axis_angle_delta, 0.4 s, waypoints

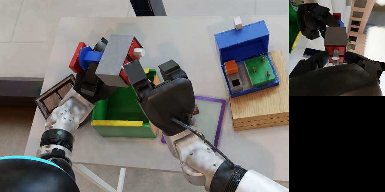R 320 1 240, 68 70 -21, 7 22 97, 27, tips -20 71 129, -22 104 123, -51 43 53. L 359 80 218, -8 -39 92, 97 -22 -1, 19, tips 19 69 125, 15 90 124, 47 33 51. Camera 1 -199 854, 40 25 -88, 12 -97 -23

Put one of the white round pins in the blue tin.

right position: 0.0 0.0 0.0; rotation: -0.71 0.42 0.56 0.1; gripper: 0.0; thumb: 0.1 0.9 -0.3; index: 0.2 -0.7 -0.2
left position: 0.0 0.0 0.0; gripper: 0.0; thumb: 0.0 0.0 0.0; index: 0.0 0.0 0.0
